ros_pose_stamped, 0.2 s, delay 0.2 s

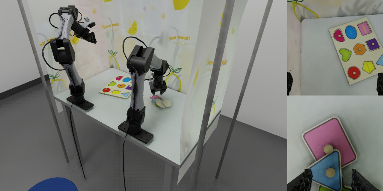R 337 -145 55, 23 17 -96, 70 -72 4, 45. L 218 307 357, 65 -7 -76, -10 -99 0, 93. Camera -633 -763 787, 67 51 -54, 60 -80 0
right_pose: {position: {x: 0.3367, y: -0.1451, z: 0.0550}, orientation: {x: -0.915, y: -0.375, z: -0.142, w: 0.034}}
right_gripper: {position: 0.0449}
left_pose: {position: {x: 0.2177, y: 0.3071, z: 0.3572}, orientation: {x: 0.936, y: -0.049, z: 0.348, w: 0.018}}
left_gripper: {position: 0.0934}

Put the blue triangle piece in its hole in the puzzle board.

right_pose: {position: {x: 0.3306, y: -0.1469, z: 0.0330}, orientation: {x: -0.921, y: -0.363, z: -0.138, w: 0.035}}
right_gripper: {position: 0.0442}
left_pose: {position: {x: 0.2178, y: 0.3069, z: 0.3573}, orientation: {x: 0.936, y: -0.050, z: 0.349, w: 0.019}}
left_gripper: {position: 0.0940}
